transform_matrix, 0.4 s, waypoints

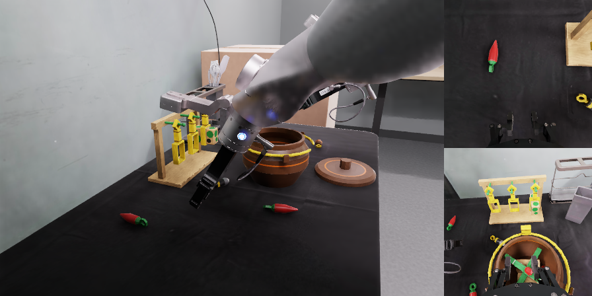R 455 7 178, 84 9 -54, 6 -100 -7, 33. L 553 234 53, 49 5 -87, 10 -100 0, 30. Camera 275 695 364, 42 -83 -37, -90 -44 -2
right matrix: 0.539 0.062 0.840 0.455 -0.027 -0.996 0.090 0.007 0.842 -0.071 -0.535 0.178; gripper: 0.033
left matrix: 0.865 0.098 0.492 0.553 0.087 -0.995 0.045 0.234 0.494 0.003 -0.870 0.053; gripper: 0.030

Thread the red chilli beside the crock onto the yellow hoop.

right matrix: 0.663 0.172 0.728 0.413 0.092 -0.985 0.149 0.121 0.742 -0.032 -0.669 0.153
left matrix: 0.865 -0.035 0.500 0.653 -0.029 -0.999 -0.021 0.294 0.500 0.004 -0.866 0.058
